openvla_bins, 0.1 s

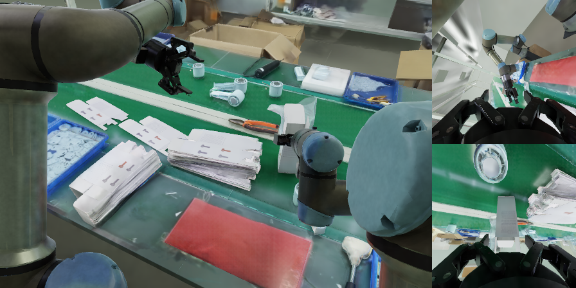R 242 -17 904, 9 -11 99, -99 -7 8, 88. L -53 -175 811, 78 51 -36, -34 83 43, 87. Camera 729, 0 -77 -64

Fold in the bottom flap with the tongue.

127 129 120 128 128 128 255 128 128 128 128 128 128 255
